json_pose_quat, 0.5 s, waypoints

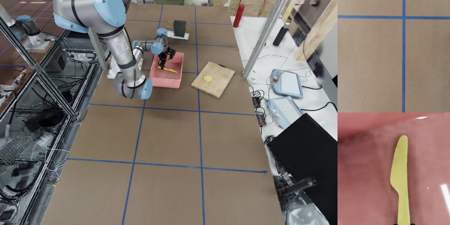R 304 12 30, 0 0 -100, -32 -95 0, 19. L 388 827 238, 2 -3 -100, 0 -100 3, 87. Camera 415 -1124 1006, -3 57 -82, 100 6 1
{"right": {"position": [0.304, 0.012, 0.030], "rotation": [0.000, -0.987, 0.162, 0.001], "gripper": 0.019}, "left": {"position": [0.388, 0.827, 0.238], "rotation": [0.017, 1.000, 0.000, 0.010], "gripper": 0.087}}

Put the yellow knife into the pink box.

{"right": {"position": [0.304, 0.013, 0.025], "rotation": [0.000, -0.986, 0.165, 0.001], "gripper": 0.033}}
